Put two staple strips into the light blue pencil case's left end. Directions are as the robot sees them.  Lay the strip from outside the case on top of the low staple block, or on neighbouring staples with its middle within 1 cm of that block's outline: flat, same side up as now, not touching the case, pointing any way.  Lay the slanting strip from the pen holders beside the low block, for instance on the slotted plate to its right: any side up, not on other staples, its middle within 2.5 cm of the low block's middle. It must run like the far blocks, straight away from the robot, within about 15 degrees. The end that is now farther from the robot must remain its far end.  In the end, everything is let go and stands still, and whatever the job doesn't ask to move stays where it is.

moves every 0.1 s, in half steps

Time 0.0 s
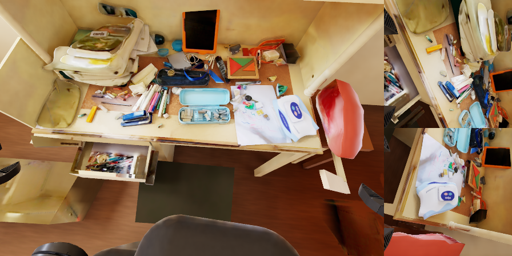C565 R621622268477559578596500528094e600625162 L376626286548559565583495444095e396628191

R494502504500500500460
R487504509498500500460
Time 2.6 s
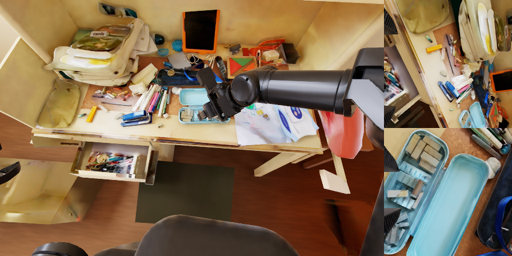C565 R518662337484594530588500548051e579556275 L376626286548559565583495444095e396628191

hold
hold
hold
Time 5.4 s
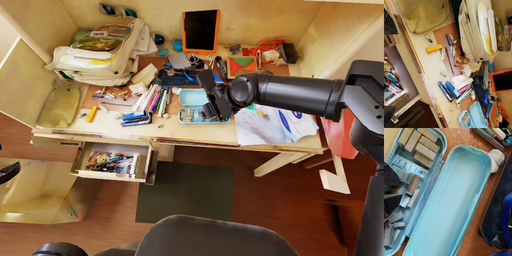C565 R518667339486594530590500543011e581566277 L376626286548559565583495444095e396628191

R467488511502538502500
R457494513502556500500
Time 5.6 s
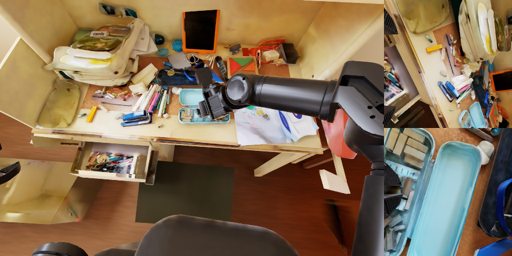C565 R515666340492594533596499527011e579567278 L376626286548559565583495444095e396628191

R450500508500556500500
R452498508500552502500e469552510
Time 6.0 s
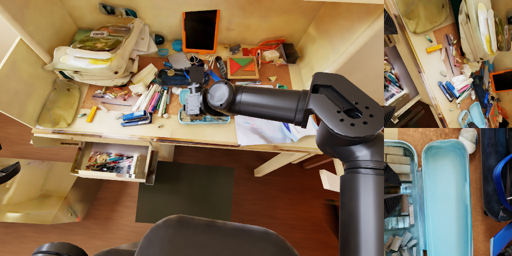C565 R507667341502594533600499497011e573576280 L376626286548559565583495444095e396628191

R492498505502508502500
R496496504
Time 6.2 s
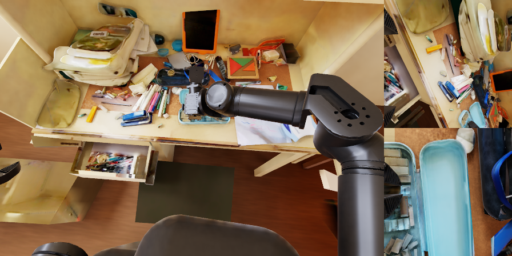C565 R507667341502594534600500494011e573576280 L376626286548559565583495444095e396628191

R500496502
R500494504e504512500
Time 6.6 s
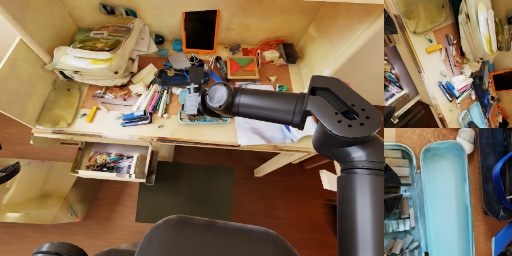C565 R506667341502594534600500494011e573578280 L376626286548559565583495444095e396628191

R502496504
R502496504
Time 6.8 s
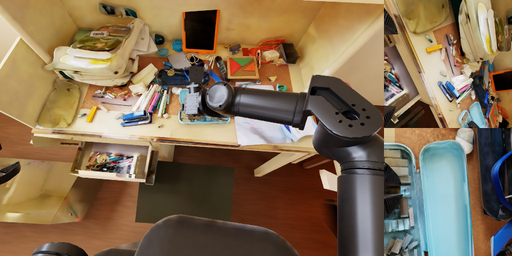C565 R507666341502594534600500494011e573578280 L376626286548559565583495444095e396628191

hold
hold
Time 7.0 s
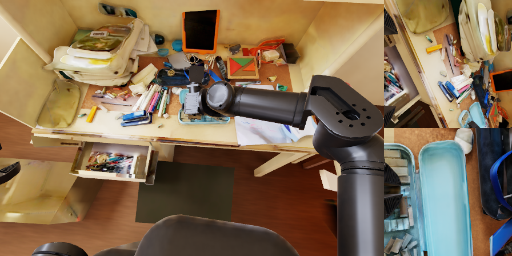C565 R507666341502594534600500494011e573578280 L376626286548559565583495444095e396628191

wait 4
R500504500
R500508502
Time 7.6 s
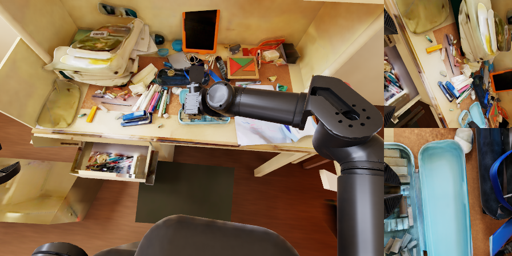C565 R507666342502594534600500494011e573578280 L376626286548559565583495444095e396628191

R498514506
R498520506500502500500
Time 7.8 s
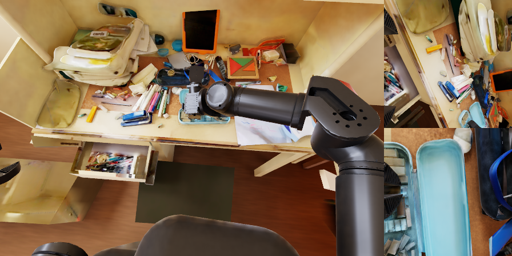C565 R507668342502594535600500494011e573579280 L376626286548559565583495444095e396628191

R500520502e496526500
R500518500e500528498
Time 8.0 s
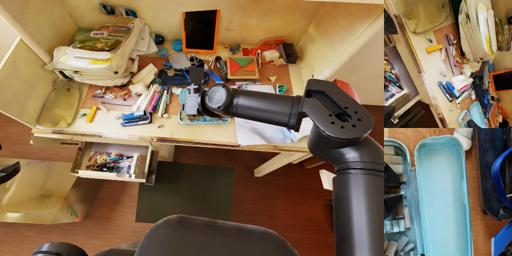C565 R507670343503594535600500493011e572581280 L376626286548559565583495444095e396628191

R498510498
R498504500
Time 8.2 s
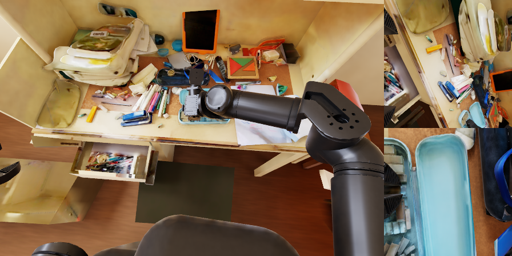C565 R507671342502594534600500493011e573583280 L376626286548559565583495444095e396628191

hold
hold
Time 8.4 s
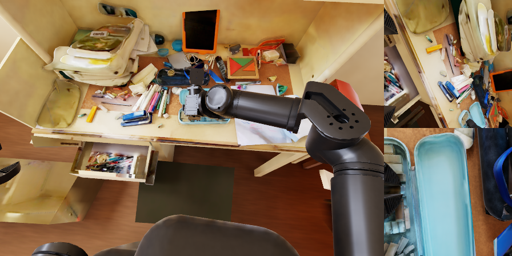C565 R507671343502594534600500493011e573583280 L376626286548559565583495444095e396628191

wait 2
R498500498500498500505
R500500498500498500505
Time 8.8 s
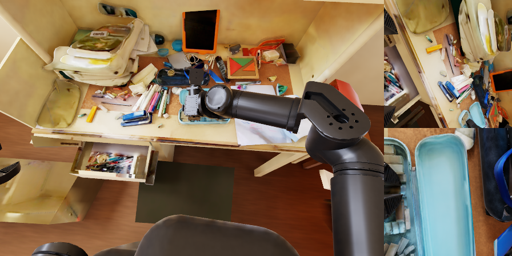C565 R507671342502594534600500493013e573583280 L376626286548559565583495444095e396628191

R500492500
R500484500
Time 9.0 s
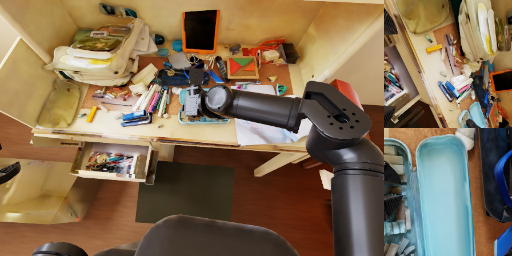C565 R507670342502594534600500494015e573582280 L376626286548559565583495444095e396628191

R500462502
R502444500e512488499
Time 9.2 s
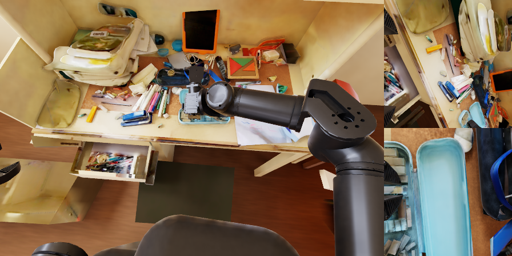C565 R507666342503594534600500494015e574581279 L376626286548559565583495444095e396628191

R520452504500510500500e524496496
R534472503500520502500
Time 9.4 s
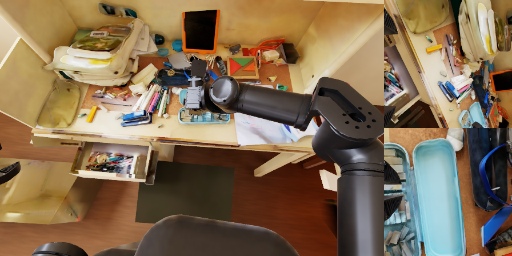C565 R510661343504594534599500489015e577580279 L376626286548559565583495444095e396628191

R574492500498540500500
R606498500498556500500
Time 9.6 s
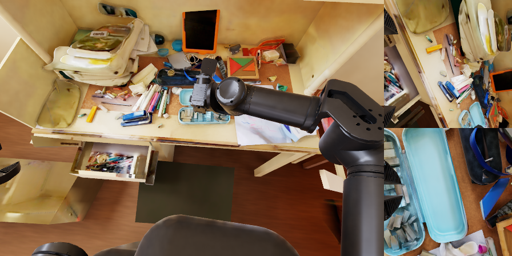C565 R519660344510594533596500471015e581581278 L376626286548559565583495444095e396628191

R624504499500562500500
R624504499500564500500
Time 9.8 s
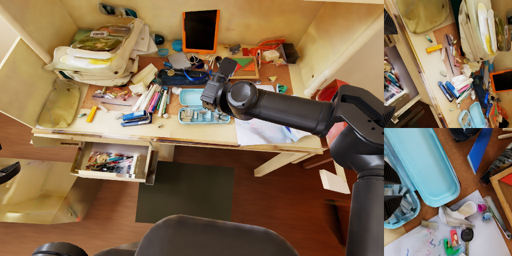C565 R532660344518594530586500449015e587583276 L376626286548559565583495444095e396628191

R602510498498554502500
R578514498498540502500
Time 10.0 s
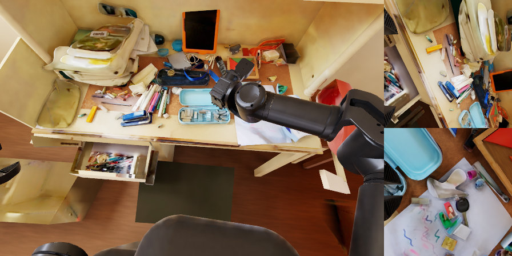C565 R542661344522594526575500434015e591584274 L376626286548559565583495444095e396628191

R542514497500522500500e510496495
R516512497500508500500e500492500
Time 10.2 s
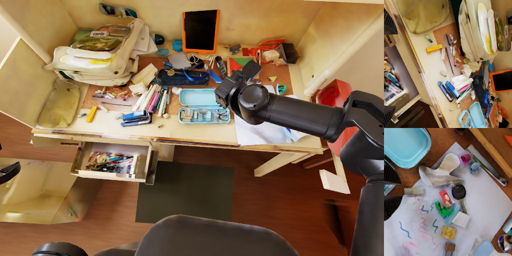C565 R546663344524594524571500430015e592584274 L376626286548559565583495444095e396628191

R504506500
R504502500
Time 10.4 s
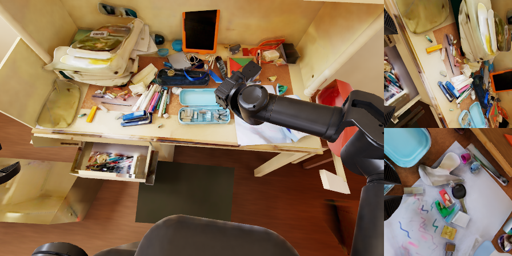C565 R546663344524594524571500429015e592583274 L376626286548559565583495444095e396628191

hold
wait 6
R502504502500500500507
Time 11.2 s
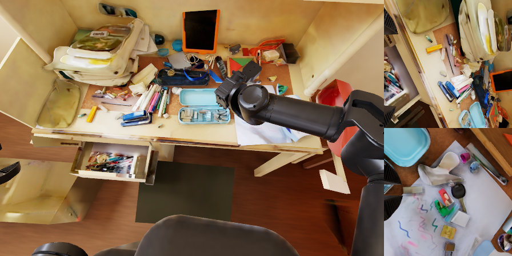C565 R546663344524594524571500430016e592583274 L376626286548559565583495444095e396628191

R504506506500498500507
R517516515500496500505
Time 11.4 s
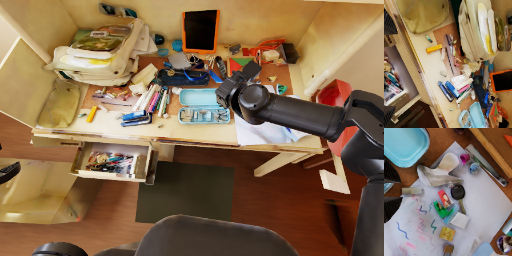C565 R547664345523594525572500431021e592583274 L376626286548559565583495444095e396628191

R526526522500494500500
R530530524
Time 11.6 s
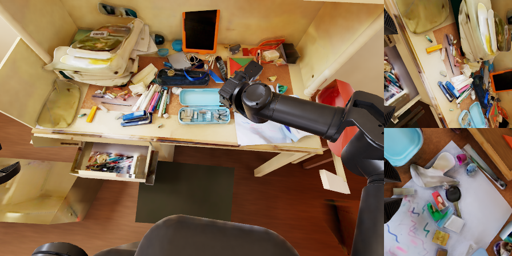C565 R549667347523594525573501432022e593584273 L376626286548559565583495444095e396628191

R526530520500496498500
R515526511
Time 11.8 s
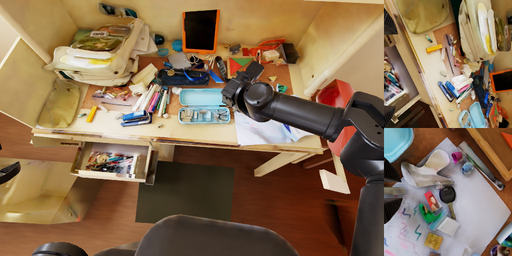C565 R552669349523594526574500433022e592585273 L376626286548559565583495444095e396628191

R506524504
R500518500
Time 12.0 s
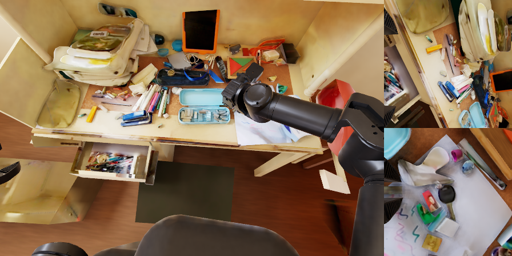C565 R552671349523594526575500433022e592586273 L376626286548559565583495444095e396628191

R500514500
R500508500
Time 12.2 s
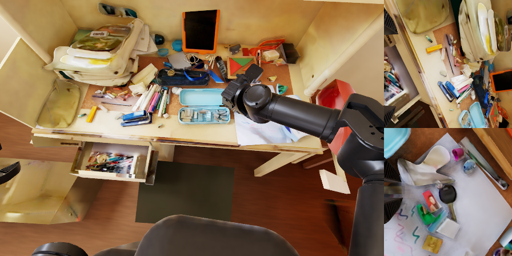C565 R552672349523594526575500433022e592586273 L376626286548559565583495444095e396628191

R500504500
hold
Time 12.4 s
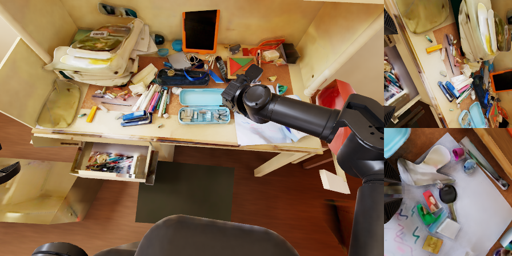C565 R552673349523594526575500433022e592587273 L376626286548559565583495444095e396628191

hold
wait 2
R500502500500500500487
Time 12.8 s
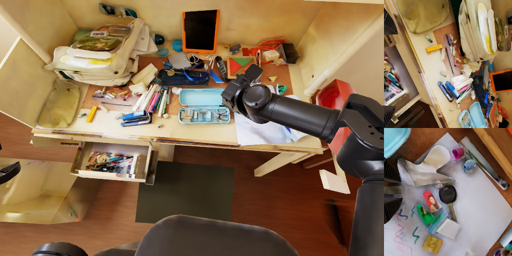C565 R552673349523594526575500433021e592587273 L376626286548559565583495444095e396628191

R500502500500500500487
R500502500500500500490
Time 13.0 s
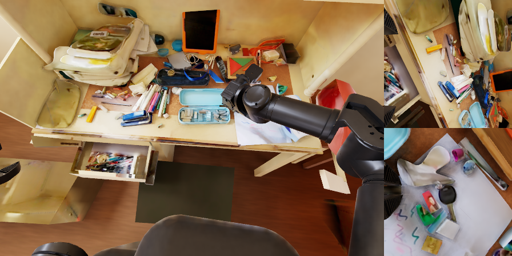C565 R552672350523594526575500433012e592587273 L376626286548559565583495444095e396628191

hold
R500494498
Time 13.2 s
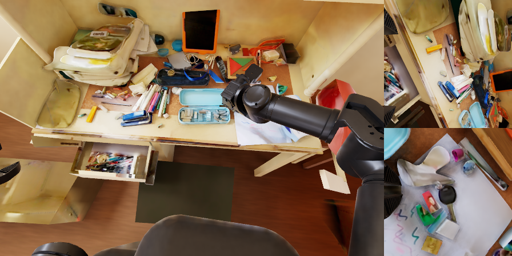C565 R552672350523594526575500433011e592587273 L376626286548559565583495444095e396628191

R500486498
R500460498
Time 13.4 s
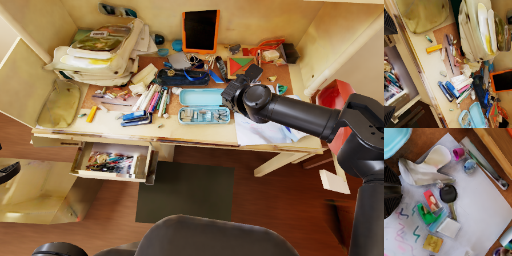C565 R552671349523594525575499433011e592586273 L376626286548559565583495444095e396628191

R500434502
R484436505502494502500
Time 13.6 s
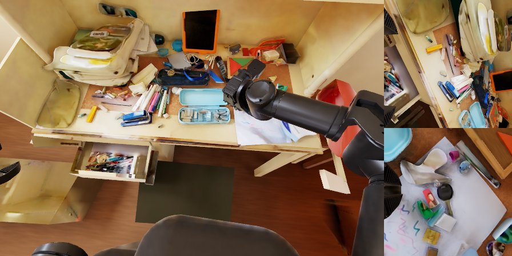C565 R552665349523594525575499434011e593583273 L376626286548559565583495444095e396628191

R468452502500490502500
R431476493500476500500
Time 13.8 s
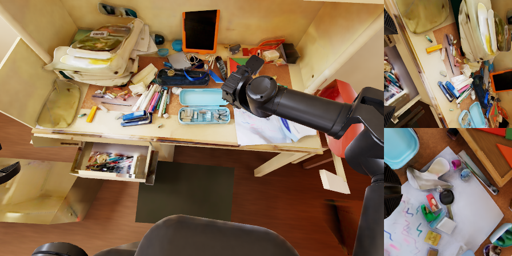C565 R548662349521594526578499438011e592581274 L376626286548559565583495444095e396628191

R397486490502464500500
R372494484500456500500
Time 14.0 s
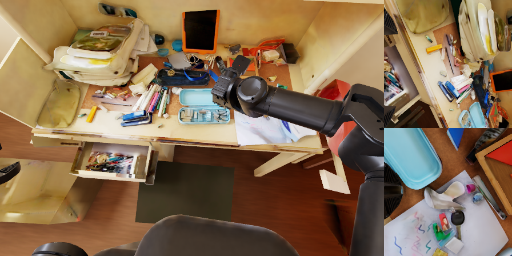C565 R536661347517594529587499450011e588581276 L376626286548559565583495444095e396628191

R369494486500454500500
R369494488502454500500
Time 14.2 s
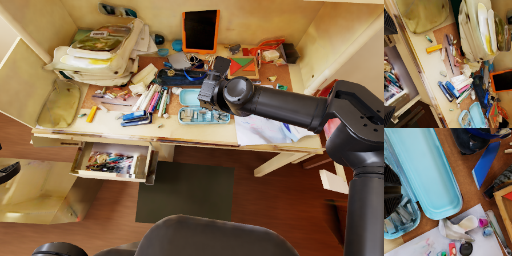C565 R521661345512594531594500466011e581580278 L376626286548559565583495444095e396628191

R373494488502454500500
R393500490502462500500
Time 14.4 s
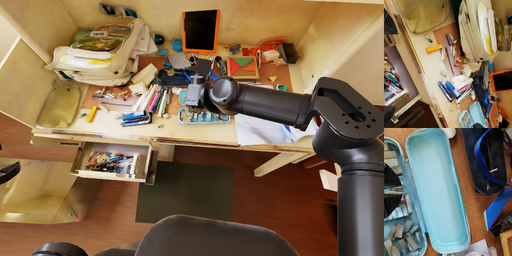C565 R508661343506594533598500482009e574580279 L376626286548559565583495444095e396628191

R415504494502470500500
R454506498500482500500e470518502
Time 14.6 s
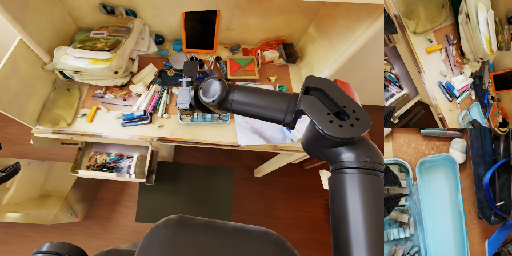C565 R501662342503594534600500492008e569581280 L376626286548559565583495444095e396628191

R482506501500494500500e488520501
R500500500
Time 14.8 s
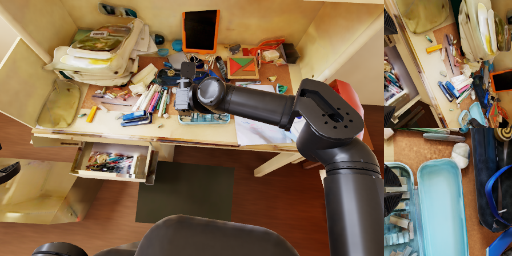C565 R500663342503594533600500493008e568583280 L376626286548559565583495444095e396628191

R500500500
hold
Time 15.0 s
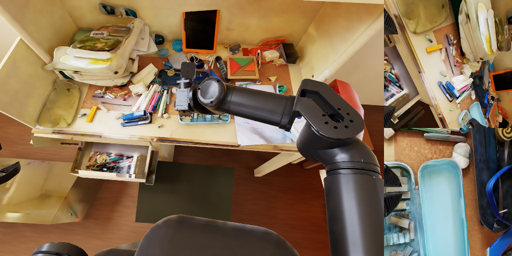C565 R500664342502594533600500493008e568583280 L376626286548559565583495444095e396628191

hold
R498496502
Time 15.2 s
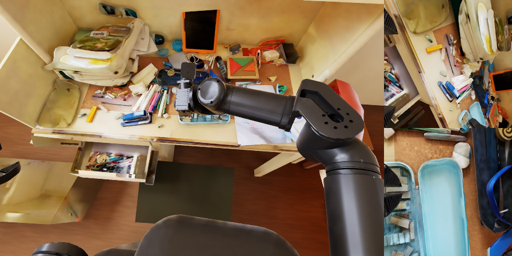C565 R500664342503594533600500493008e568583280 L376626286548559565583495444095e396628191

R498496502
R504496504504502500516
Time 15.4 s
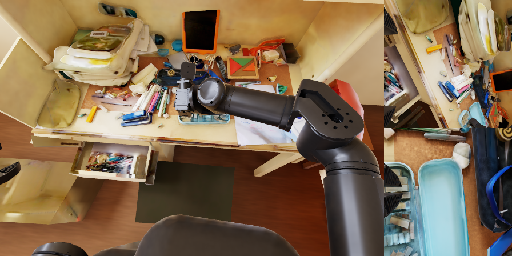C565 R500663342503594534600500492010e569583280 L376626286548559565583495444095e396628191

R510496503508506501515
R530498502520516504511
